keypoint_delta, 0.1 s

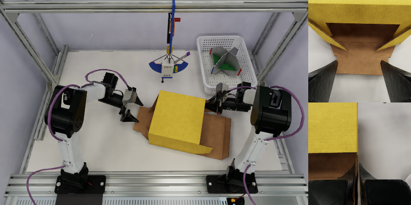R 224 884 514, -96 17 24, 25 2 97, 2. L -74 887 480, 92 36 -17, -19 1 -98, 83. Camera 954, -1 86 51, 100 1 0

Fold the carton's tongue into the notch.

R499502500501504504499504495 L494503498514494546489509467
